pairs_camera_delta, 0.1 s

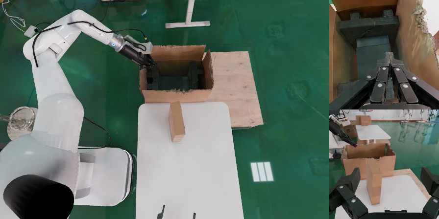R 48 320 586, 23 -89 39, 97 20 -12, 95. L -39 -224 980, 70 31 64, -12 94 -33, 0. Camera 1122, 0 -31 -95

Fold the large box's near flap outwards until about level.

L: position x=-7 y=-18 z=+14 rotation rx=+0.9 ry=-2.1 rz=-2.7
